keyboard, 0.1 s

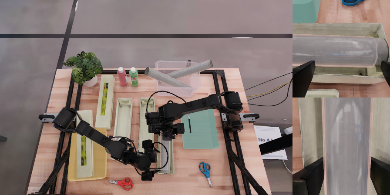R 101 978 249, -1 98 -21, -100 0 3, 48. L 59 951 107, 76 65 -1, -2 0 -100, 80. Camera 1025, 0 90 43, 100 0 0

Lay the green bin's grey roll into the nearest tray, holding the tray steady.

R> x2 L> r2 s1 l1
